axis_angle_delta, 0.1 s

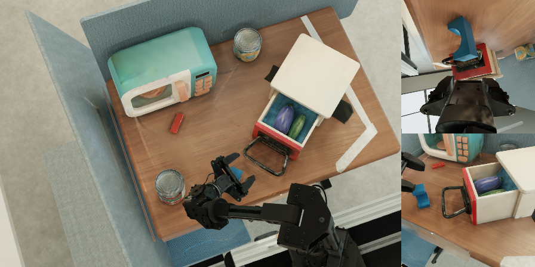R 220 119 99, 37 -79 -49, 93 31 19, 48. Camera -16 285 1266, 28 -9 -96, -30 -95 0

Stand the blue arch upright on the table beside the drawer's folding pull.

position: 0.4 -0.4 0.6; rotation: 0.06 0.20 -0.98 10.2; gripper: 4.9
